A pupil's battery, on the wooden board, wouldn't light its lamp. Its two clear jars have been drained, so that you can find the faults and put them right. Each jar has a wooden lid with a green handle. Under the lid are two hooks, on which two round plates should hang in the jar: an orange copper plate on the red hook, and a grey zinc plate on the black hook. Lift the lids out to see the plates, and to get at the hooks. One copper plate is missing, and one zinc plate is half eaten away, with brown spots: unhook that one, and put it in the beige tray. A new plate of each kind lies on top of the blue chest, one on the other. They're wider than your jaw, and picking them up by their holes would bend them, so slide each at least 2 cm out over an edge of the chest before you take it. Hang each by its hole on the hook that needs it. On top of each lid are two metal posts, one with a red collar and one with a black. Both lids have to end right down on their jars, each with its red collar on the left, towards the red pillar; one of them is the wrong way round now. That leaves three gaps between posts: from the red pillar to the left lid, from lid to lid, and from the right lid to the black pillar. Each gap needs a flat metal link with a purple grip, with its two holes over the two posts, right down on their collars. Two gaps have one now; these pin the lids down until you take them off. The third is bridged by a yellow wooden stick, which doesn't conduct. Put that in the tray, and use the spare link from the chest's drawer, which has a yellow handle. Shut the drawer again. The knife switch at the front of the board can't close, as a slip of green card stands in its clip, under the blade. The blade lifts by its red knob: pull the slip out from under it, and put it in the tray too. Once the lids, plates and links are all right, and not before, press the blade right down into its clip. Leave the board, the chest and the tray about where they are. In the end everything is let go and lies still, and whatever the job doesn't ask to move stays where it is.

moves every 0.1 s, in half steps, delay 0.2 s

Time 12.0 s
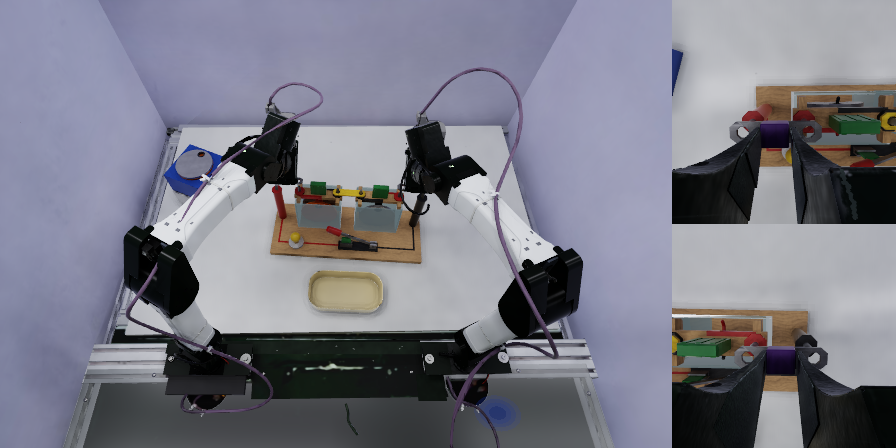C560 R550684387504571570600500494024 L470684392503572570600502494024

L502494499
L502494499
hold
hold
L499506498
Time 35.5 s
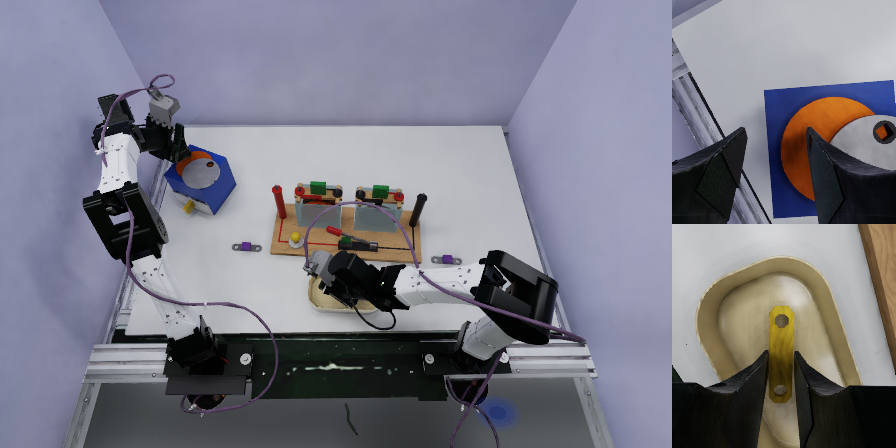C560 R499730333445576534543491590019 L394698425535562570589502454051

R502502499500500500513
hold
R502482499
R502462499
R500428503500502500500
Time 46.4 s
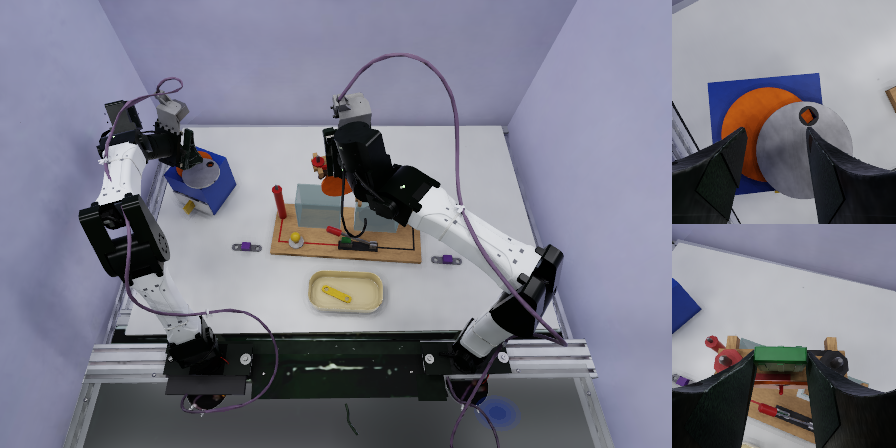C560 R503649383473531591596499529040 L407691414541558570588497452051

R495496486500462503490 L565454471524508488500
R495496482498462501490 L564452470525508490473
R495500479498460501490 L566452466526508489473
R499502478497456500490 L579462449525508487480
R500506483496464498490 L567460460522508489500
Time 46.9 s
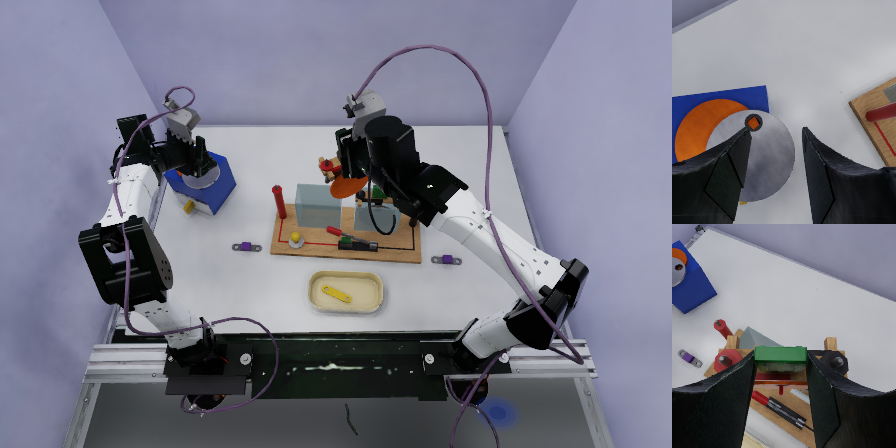C560 R506646380457531585589499546040 L420687407547548575586497449035

R499504481496464498490 L566452466524508488500
R495508479496464498490 L565454464525508487500
R498508477496462498490 L575466450524508486500
R498508480496468498490 L563468458519508489500
R493510480494472499490 L563460461524506488500
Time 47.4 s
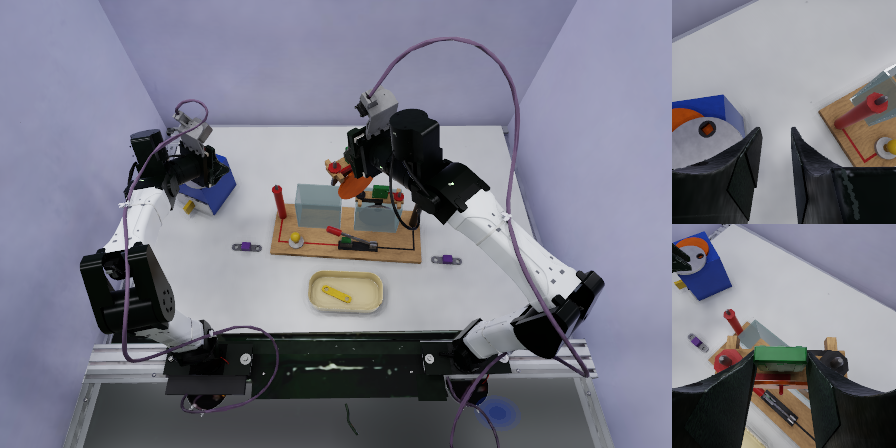C560 R510644379445531577581499559040 L432684398552538576584496445024

R489514484494474499490 L563458461524506488500
R488516486494476499490 L574468448522506487500
R490514490494480499490 L558470461519504489500
R490512492496484501490 L552466466522500489500
R488510494496486501490 L552468466522498489500
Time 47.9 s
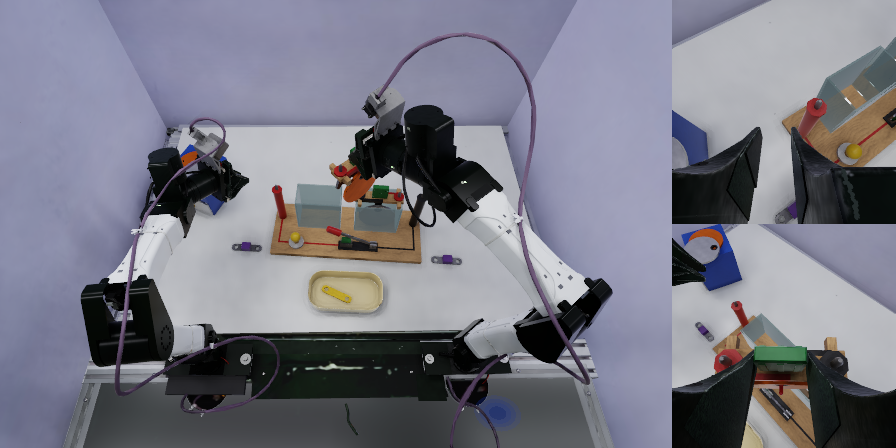C560 R511643377438532572575498566040 L447681388560527575579495439024

R489508495497488502490 L563474454521498488500
R489508495497488502490 L548472464518498490500
R490508497497490502490 L543468467519496489500
R490508497498490501490 L544470469521494488500
R490508497498492501490 L558478457520496486500
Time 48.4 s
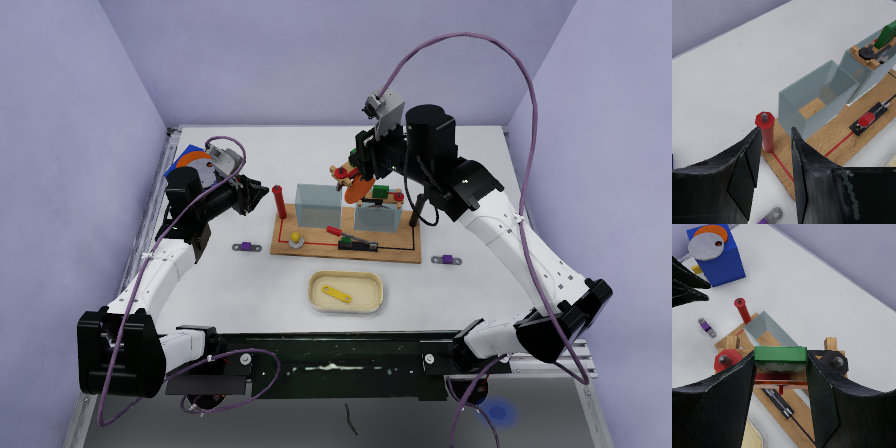C560 R511643376436532570573499568040 L459678380565517574575496434024

R492508499 L548478464516496489500
R496506501 L541468469520494486500
R498504504 L540468470520492486500
R499500506 L552474459521494485500
R499500506 L541476469518494487500
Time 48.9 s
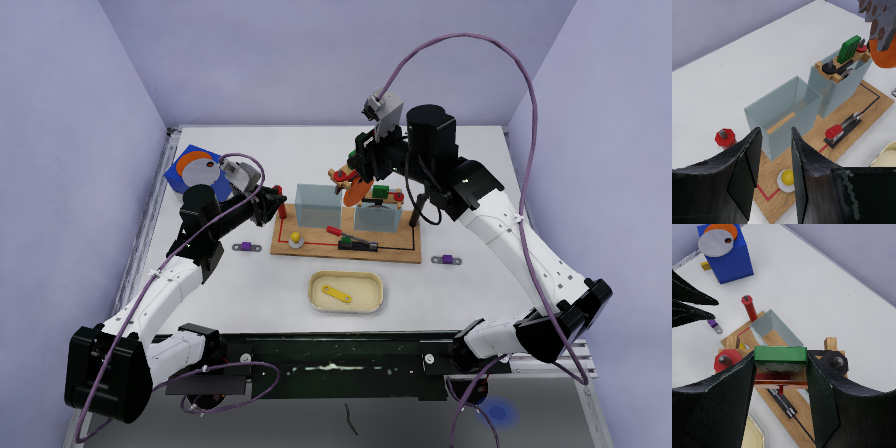C560 R510644375433533566570500571040 L471675372569508572572497431024

R498498504 L538470471519492485500
R499498506 L538468471520490483500
R499498506 L544472465519490482500
R498498504 L550470467520492483500
R500500503 L537466484517488483500
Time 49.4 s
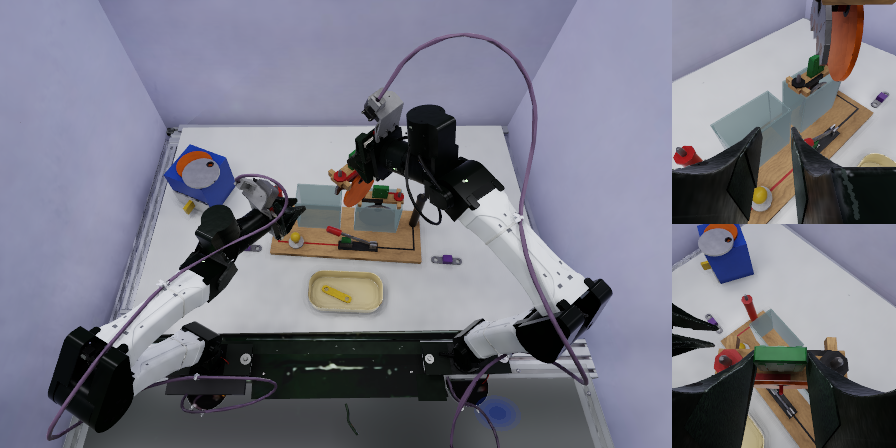C560 R510644375433533566570500571040 L483674363572499569569498428024

L523468498516486484500
L515476514511486488500
L510478525509486491500
L510478528507488493500
L513470525509492491500
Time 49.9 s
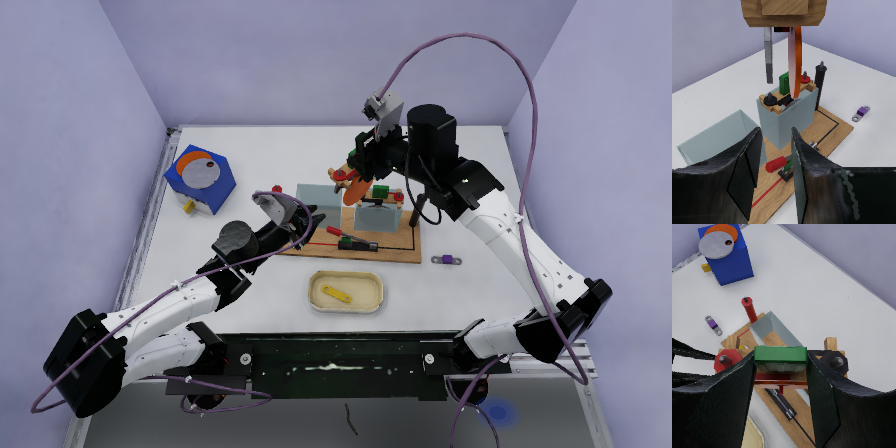C560 R510644375433532567570500571040 L493672358573492568568499427024

L512454524512492489500
L507448517514494488500
L506448515514494488500
L507452517512494489500
L509454520512494489500
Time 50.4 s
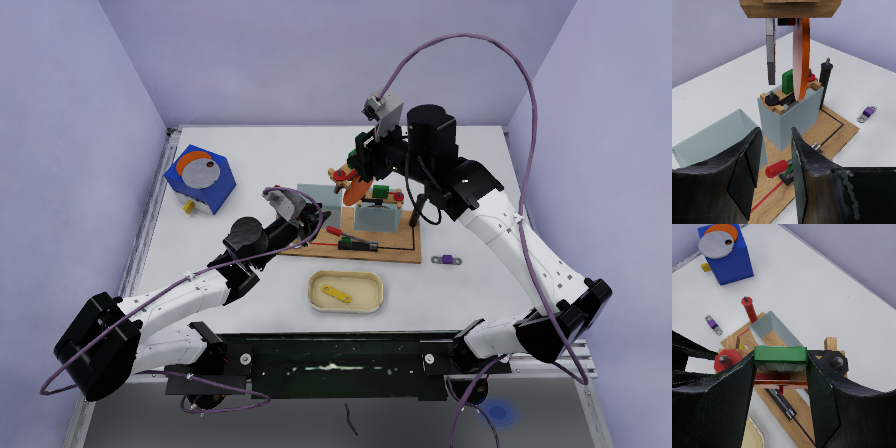C560 R510644375433532567570500571040 L496674361572493569569499428024

L508456519510494490500
L504456512510494490500
L500456507510494490500
L497456507510494490500
L497458507510494490500
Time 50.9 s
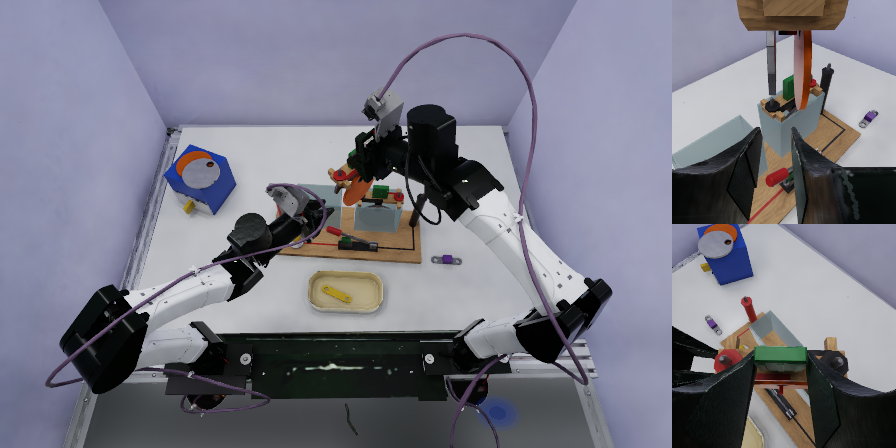C560 R510644375433532567570500571040 L498673363572493569569499428024

L497458507510494490500
L497462507511496492500
L498474504508496494500
L497486502
L498496501
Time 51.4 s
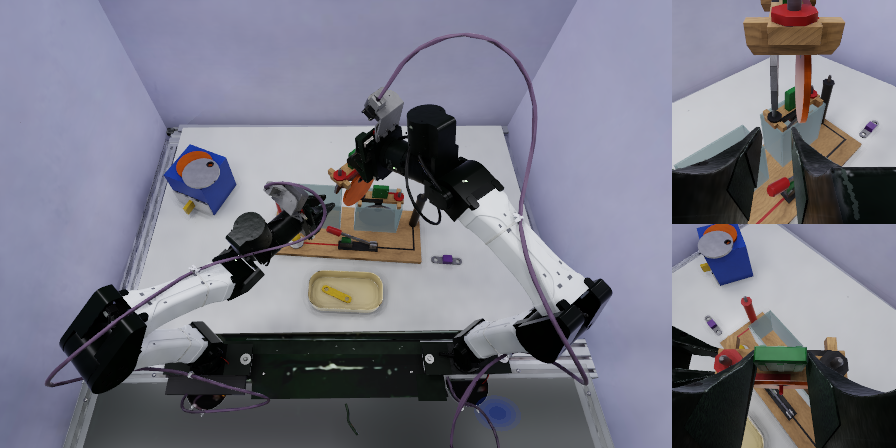C560 R510644375433532567570500571040 L498669364570488570571499429024

hold
hold
hold
L506500505
L514498512
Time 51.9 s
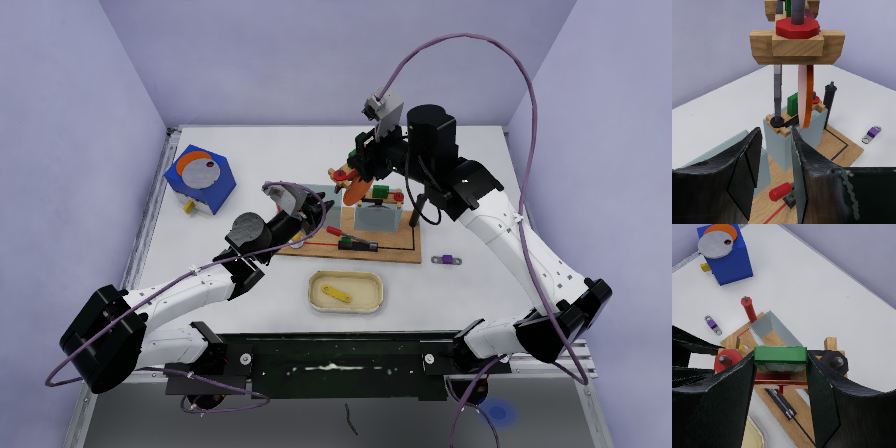C560 R510644375433532567570500571040 L497668364569486571572499430024

L521496519
L526502523
L520508518
L516508516
L514506512
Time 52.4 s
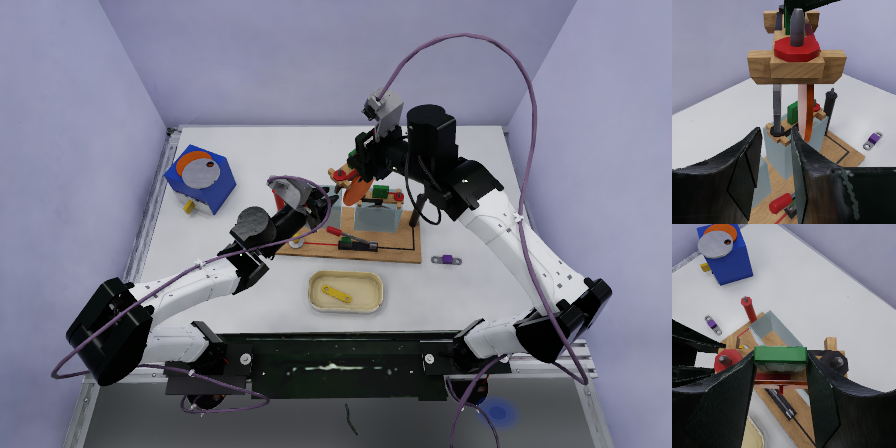C560 R510644375433532567570500571040 L500666367569485571571500430024

L515504514501500502500
L515504514
L515504514
L513504515
L511504512
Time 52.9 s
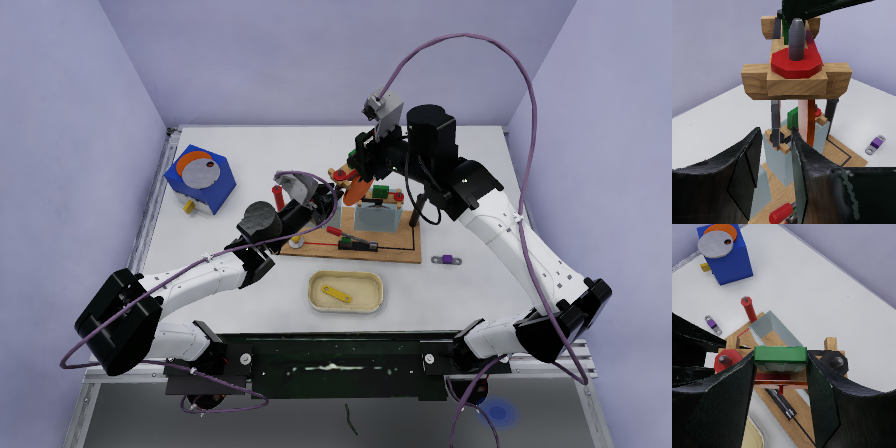C560 R510644375433532567570500571040 L503666369569485571571500430024

L507506507
L505510504
L504510502
L502510503
L502510503
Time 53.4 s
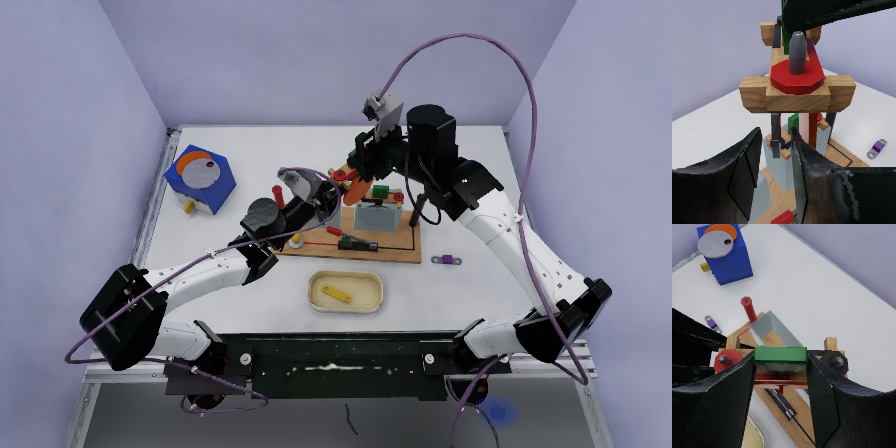C560 R510644375433532567570500571040 L504665371569485571571501430024

L502510503
L501506502
hold
hold
hold
L500500500500502500476
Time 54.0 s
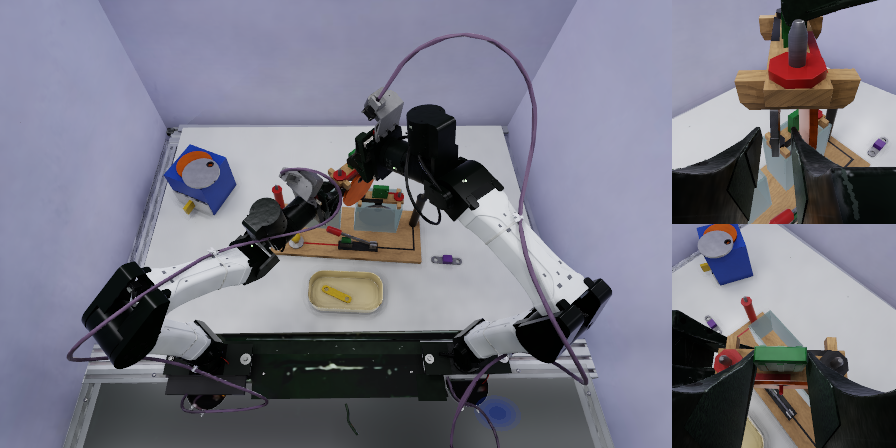C560 R510644375433532567570500571040 L504667371569486571571501430024

L500500500500502500476
L500500500500500500485
L500500500500500500495
L500500500500500500495
L498500501500500500495
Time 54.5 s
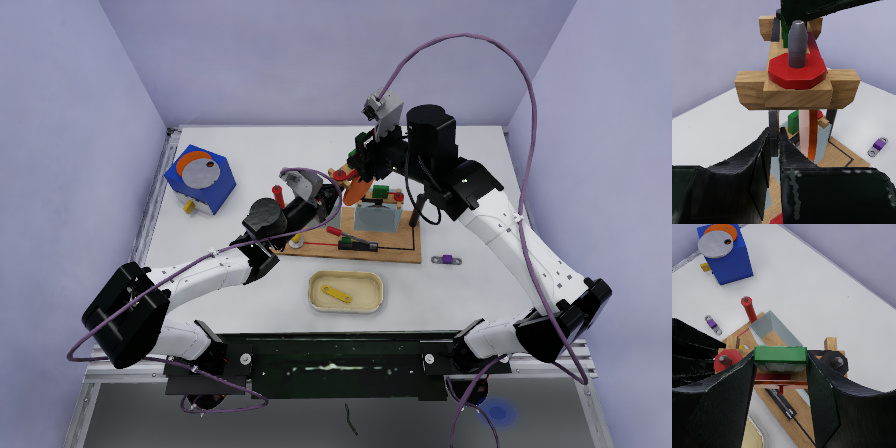C560 R510644375433532567570500571040 L505666371569486571571501430006

L497494502
L495488503
L491486509
L488484511
L485486513
L485490510
L485494510
L485492510
L485492510
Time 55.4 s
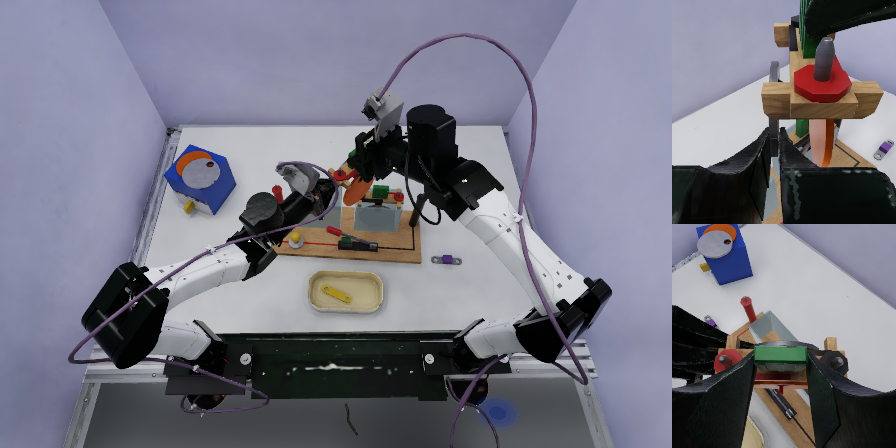C560 R510644375433532567571500571040 L502665374569486571572501431006

L485492510
L487496509
L492496506
L492496506
L493496507
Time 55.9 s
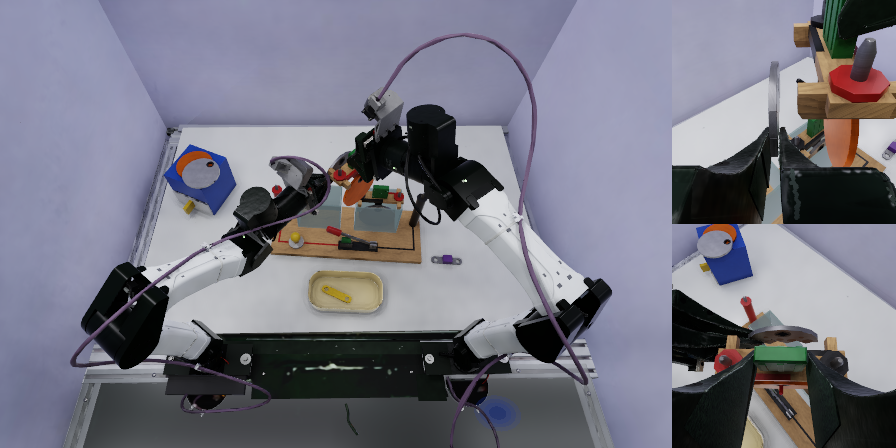C560 R510644375433532567571500571040 L499665377568486572573502431006

L491498509
L495500506
hold
hold
L503496498
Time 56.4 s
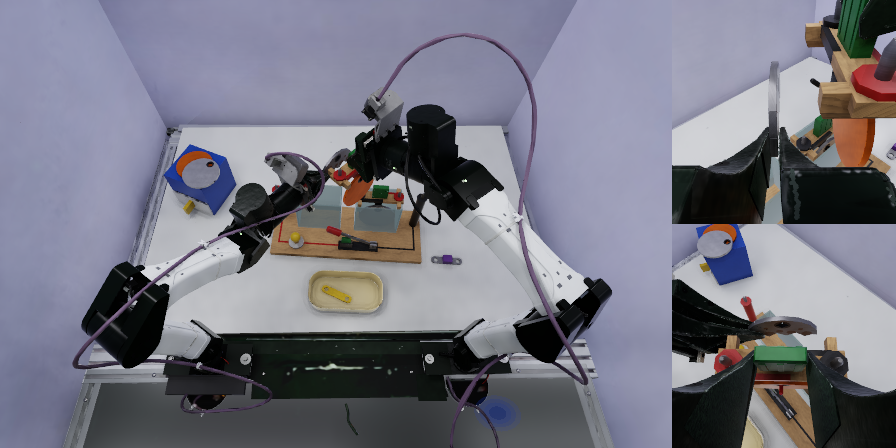C560 R510644375433532567571500571040 L497665379568486572572502431006

L502496499
hold
hold
hold
hold
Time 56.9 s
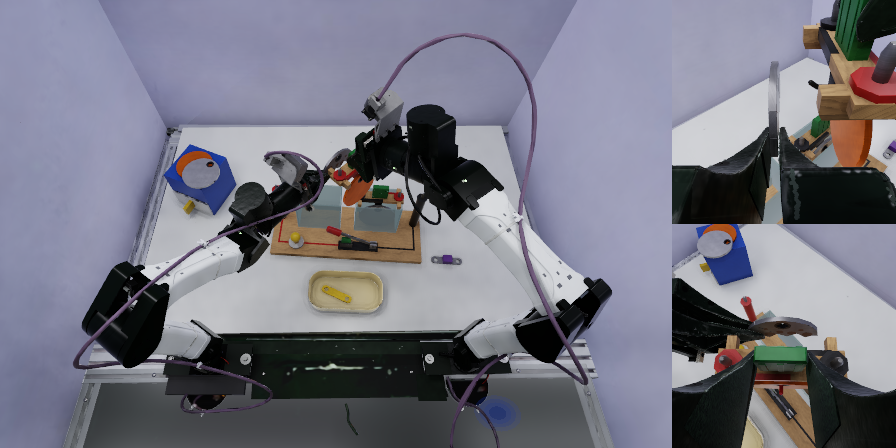C560 R510644375433532567571500571040 L497664378570486570571501430006

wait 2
L486504488
L473508475
L466518463494500502495
L464530452488504504495
L476556448473510507495
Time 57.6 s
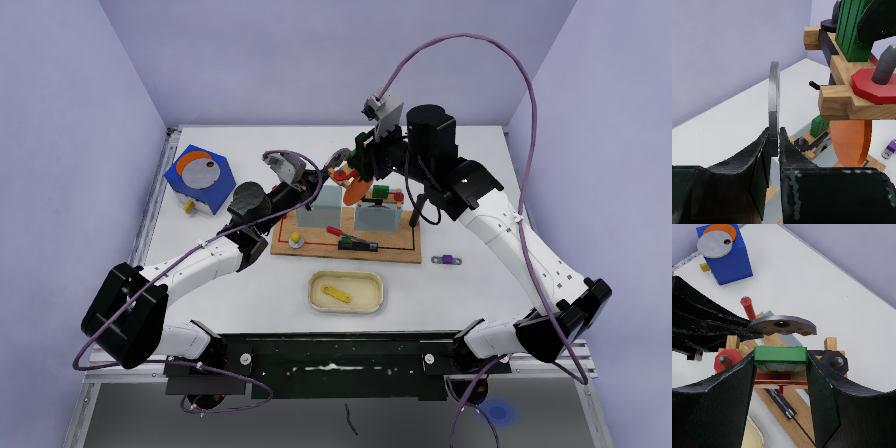C560 R510644375433532567571500571040 L496663378570485570571500430006

L487578450461516510495
L492600447448520512495
L495612440442522514495
L491612431438522512495
L489608425436522510495
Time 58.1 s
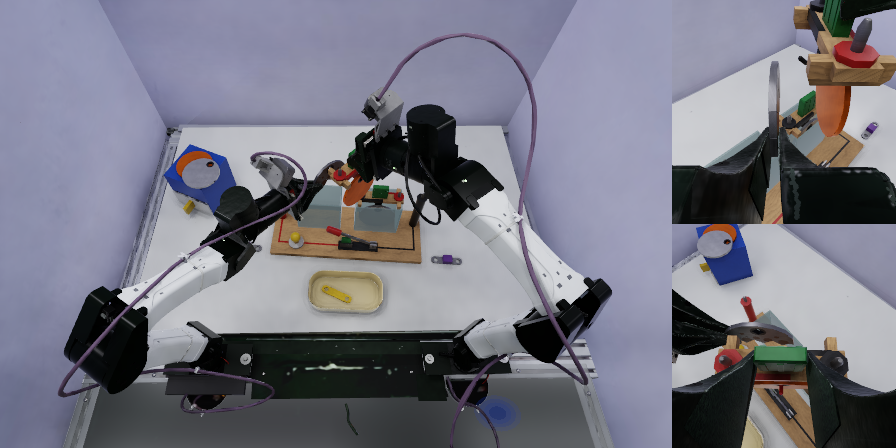C560 R510644375433532567571500571040 L492667371574495567567492426006

L487602419434520510495
L485598415433520508495
L483594409433518508495
L481586406433518505495
L478578403433516505495
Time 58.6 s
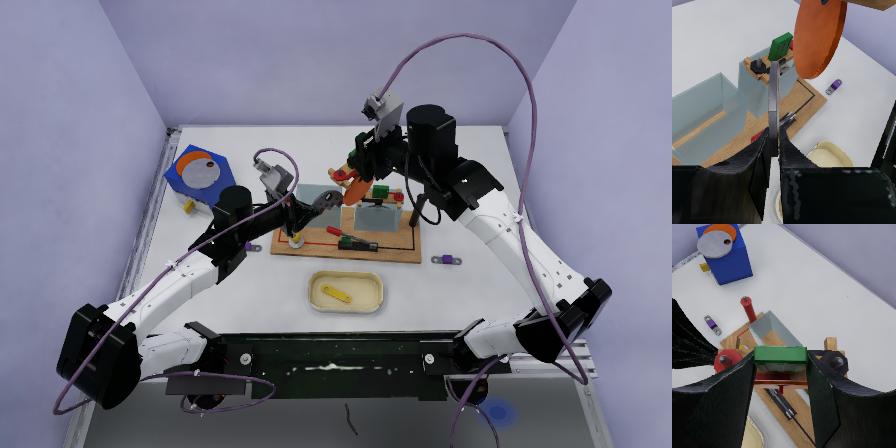C560 R510644375433532567571500571040 L491678361580518557559470425006

L479574400432516504495
L478570398432514504495
L478564396431514502495
L488562396431514502495
L498562399432514501495
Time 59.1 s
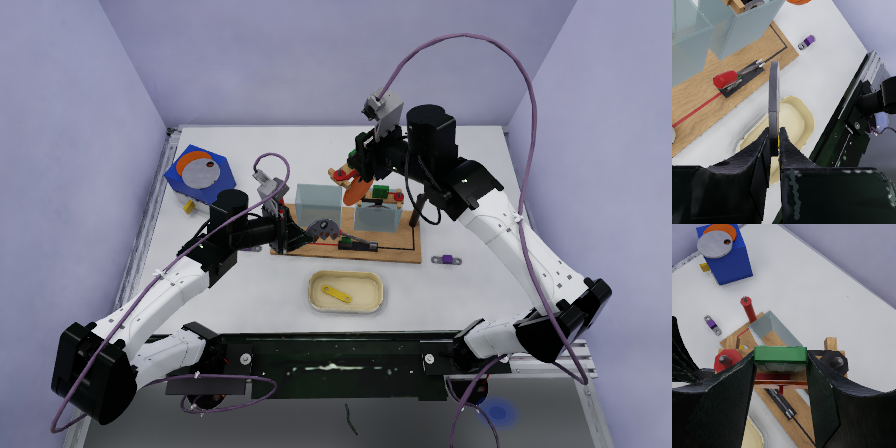C560 R510644375433532567571500571040 L487686348584535542555446436006

L524574412435514502495
L544584427440514501495
L545580442451514503495
L546580453460510502495
L547572462470508499495
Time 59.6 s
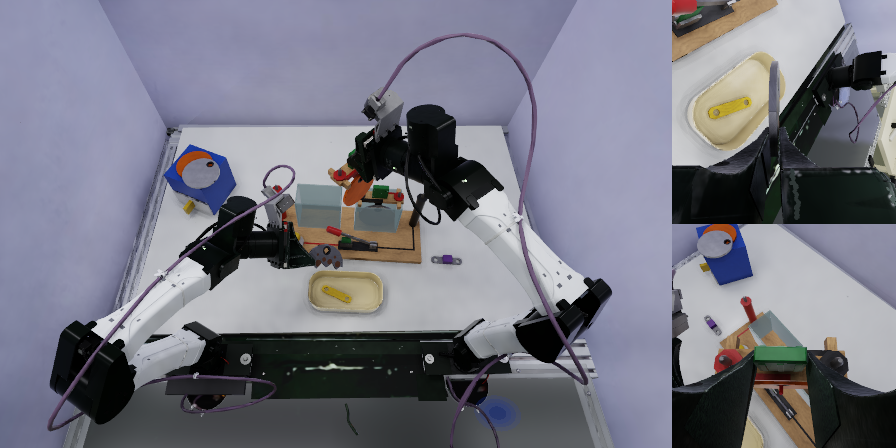C560 R510644375433532567571500571040 L490694336586546523552427455006

L550564467478508496495
L539576472482506498495
L522576480489502498495
L511566485
L505558487
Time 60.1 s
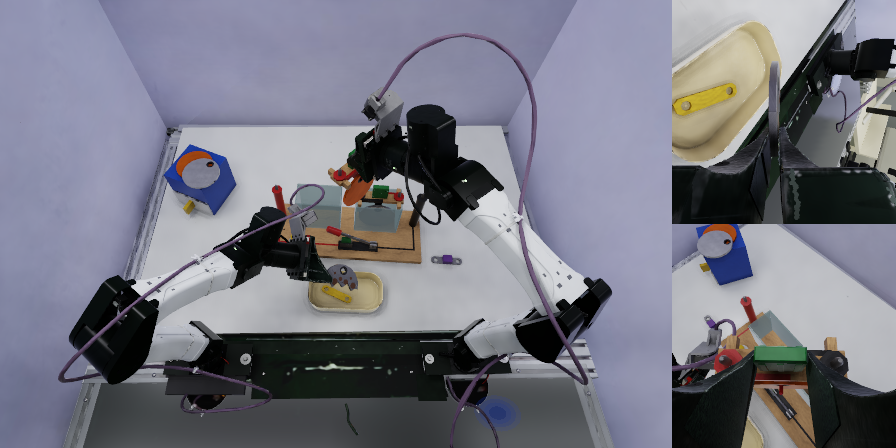C560 R510644375433532567571500571040 L499706331586550510550420467006

L502550489
L499546488
L496546488
L495542486
L494534485
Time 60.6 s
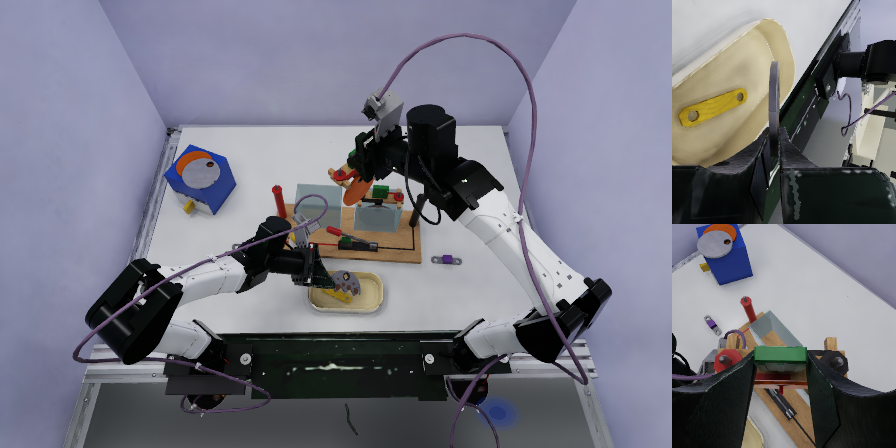C560 R510644375433532567571500571040 L501714331587549509549419468006

L493534483
L492536481
L492542481499502506495
L489542481497502507495
L489534481497502507495
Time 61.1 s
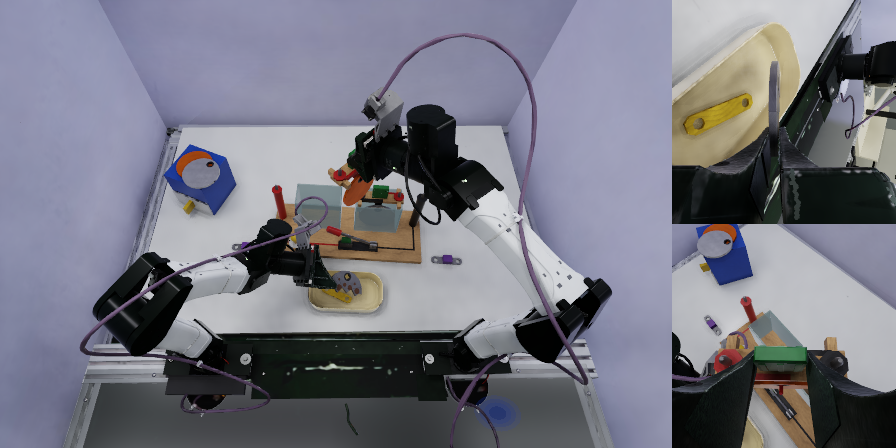C560 R510644375433532567571500571040 L501717332587548510548419467006

L489528481
L489526481
L489526481
L488526479
L489524481
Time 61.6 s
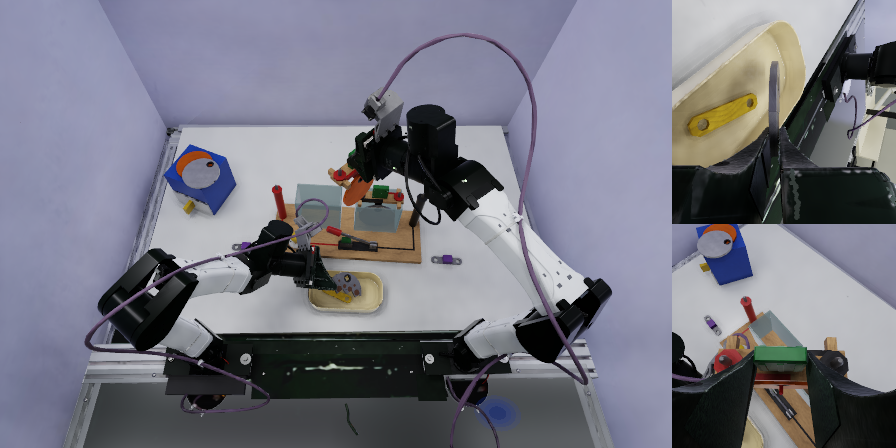C560 R510644375433532567571500571040 L501718331587548510549419468006

L494516487
L498506497
hold
hold
hold
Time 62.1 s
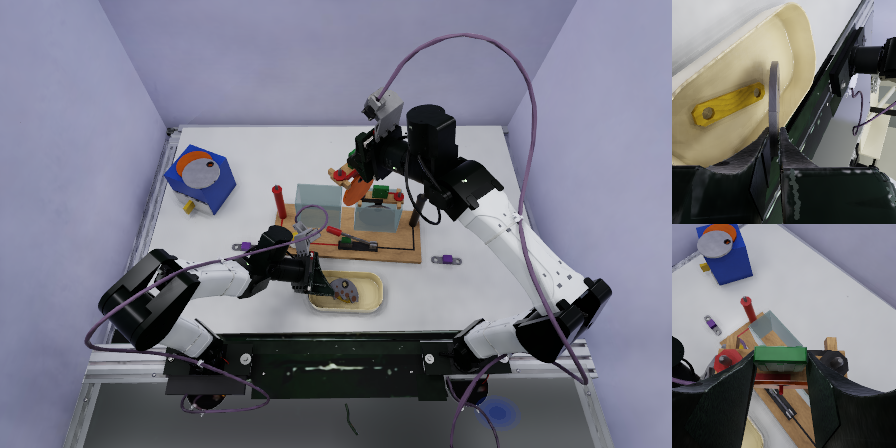C560 R510644375433532567571500571040 L500721329586551509550420468006

hold
L500500500499500498515
L500500500499500498515
L500500500499500498513
hold
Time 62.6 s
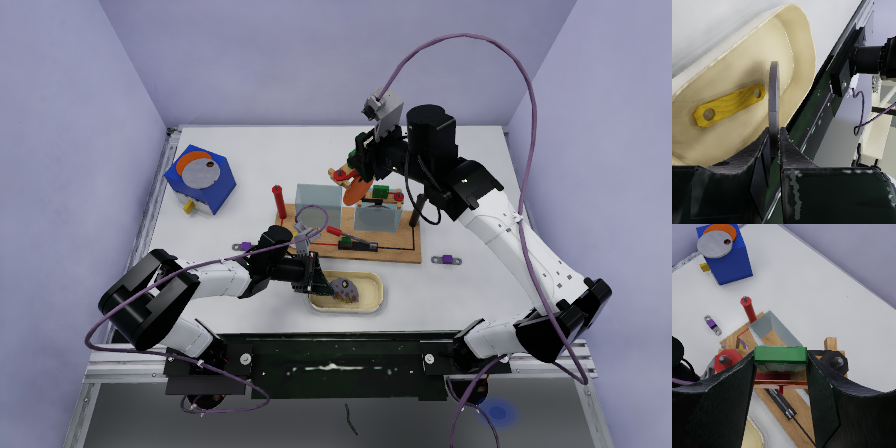C560 R510644375433532567571500571040 L500721329586550509550420467012

L498502497
L498502497
L490496497506504501500
L484490499514508502500
L475480496527516503500
L465470495538522505500
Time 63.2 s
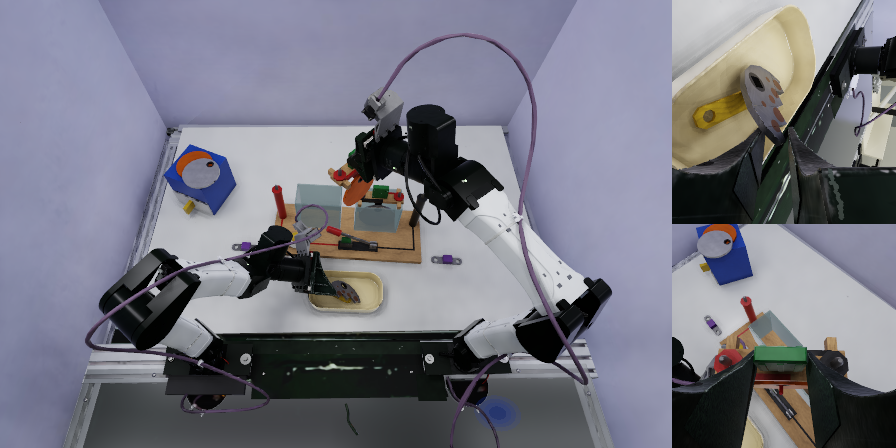C560 R510644375433532567571500571040 L500721329586550509550420466020

L461464493545526505500
L459466490546530507500
L460468489545528508500
L460466492541526510500
L461440503533518516500
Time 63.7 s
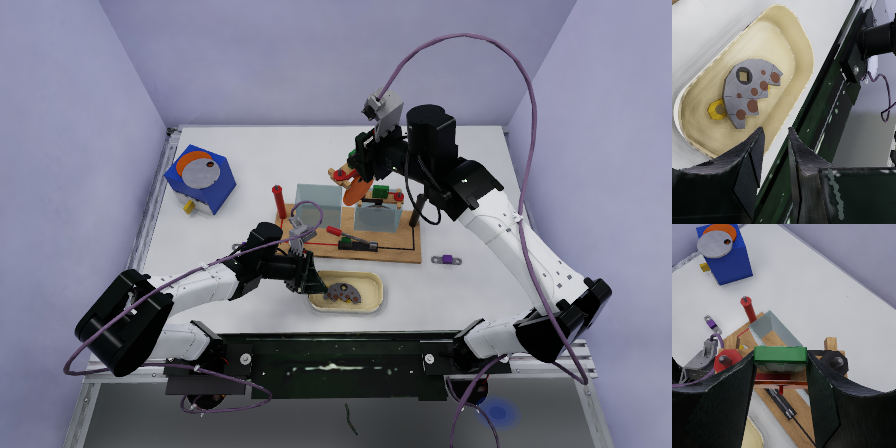C560 R510644375433532567571500571040 L494716329587549512546432443020

L462412515528510519500
L460380530522500524500
L451370534516490530500
L434386539509480540500
L423404540506472547500
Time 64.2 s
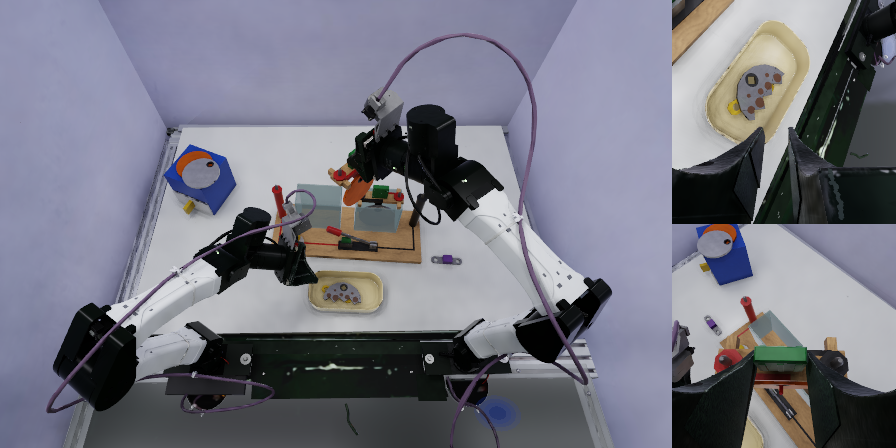C560 R510644375433532567571500571040 L489701333585551516545449426020

L414436541505468553540
L411464543505466555540
L407492545504464558529
L406504551507464556500
L407504555512464555500
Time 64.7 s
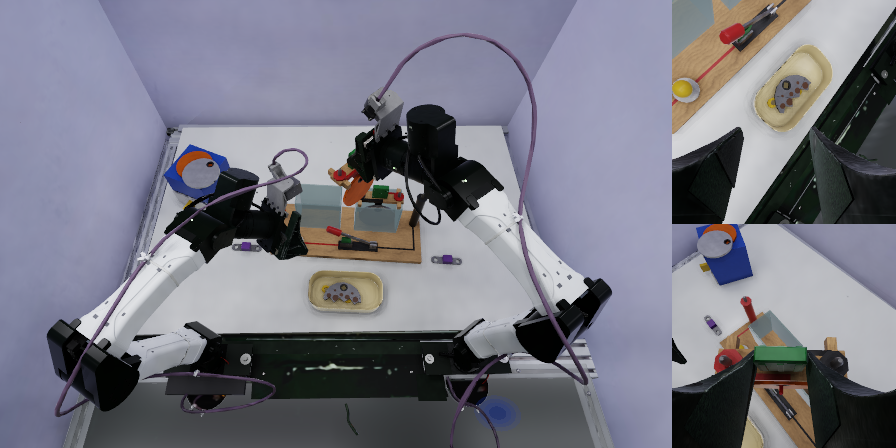C560 R510644375433532567571500571040 L480682343569565533564468430058

L408500560515464553500
L410492563517464552500
L409488566520464552500
L409486566521464551500
L408484567523462550500
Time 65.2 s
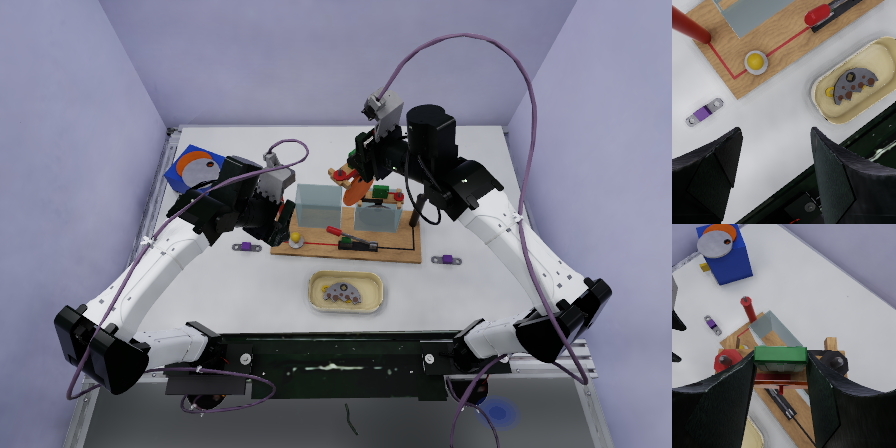C560 R510644375433532567571500571040 L468684354540578547582493443059

L408480567523462550500
L409476569523462550500
L410470570526462550500
L411468572526462550500
L410464573527462549500
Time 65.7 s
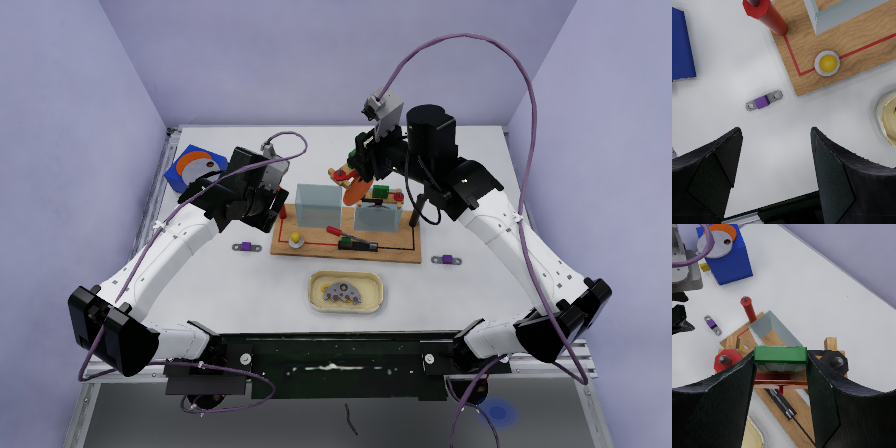C560 R510644375433532567571500571040 L456686365509580559589521458059

L410460578529462548500
L411462575530462550500
L412464574532462549500
L412472574533462550500
L412480574533462550500
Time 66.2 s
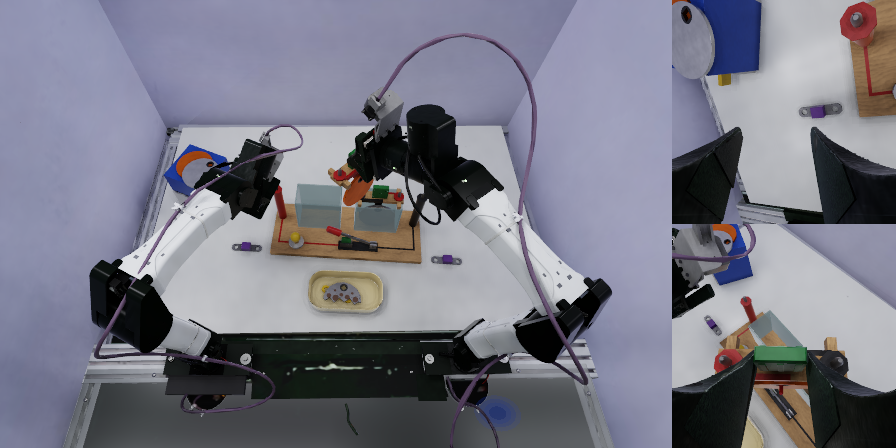C560 R510644375433532567571500571040 L443688376477572565585548477059

L413494568530464553500
L416510559524466552500
L434506539517474542500
L446502531513484540500
L454496525512492538500
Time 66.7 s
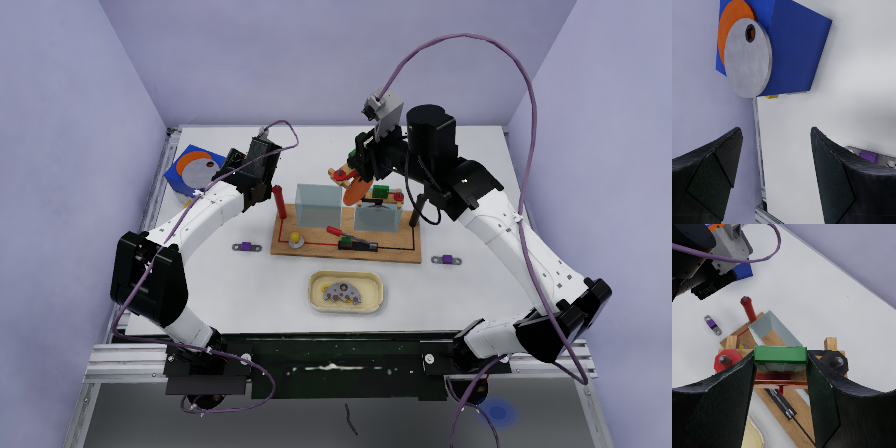C560 R510644375433532567571500571040 L432692389450555567571570496059

L457498523508496539500
L459504519505496538500
L465500517504498534500
L469494512503498529500
L472492510503496525500
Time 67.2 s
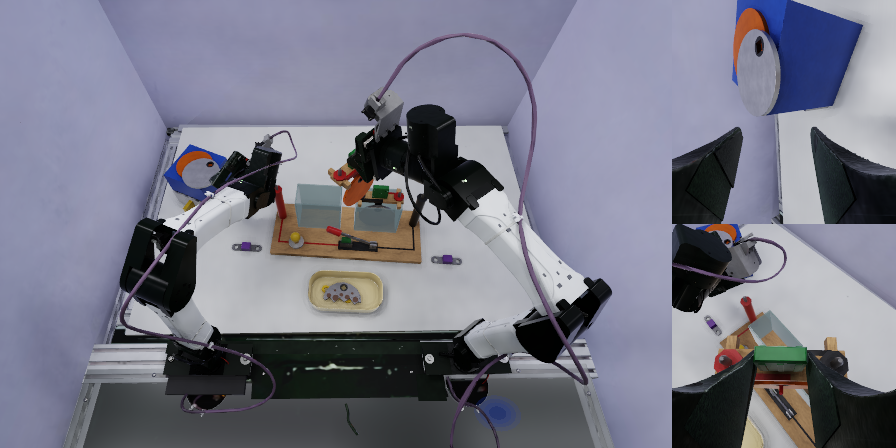C560 R510644375433532567571500571040 L427697394442543569558582498059

L474490508503496522500
L473496504503496522500
L472500502502496523500
L476496500501494519500
L478490501502492513500
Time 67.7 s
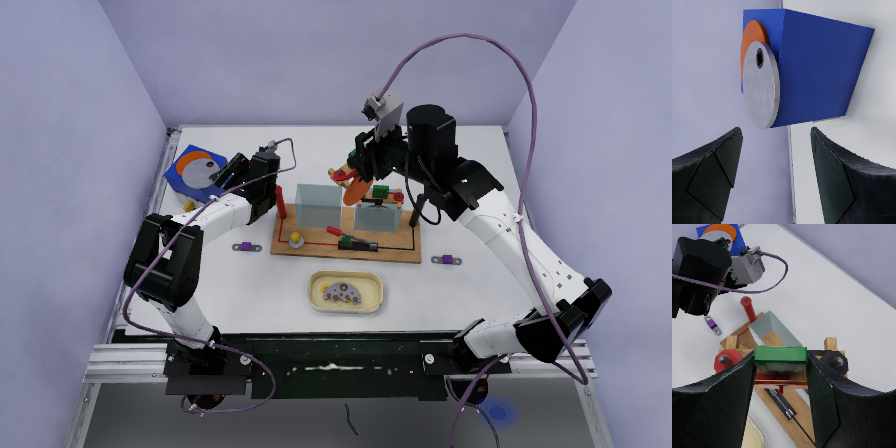C560 R510644375433532567571500571040 L425698397441536572548587495059

L480486497504490509500
L481486494503490508500
L481488491503488508500
L480490489500488507500
L483492490502490506500
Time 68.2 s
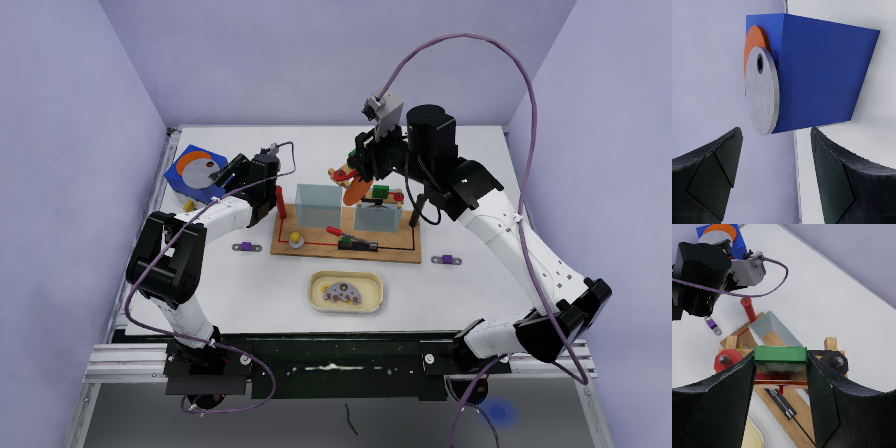C560 R510644375433532567571500571040 L424699398440534573544589495059

L488494494501494504500
L495496496
hold
hold
hold
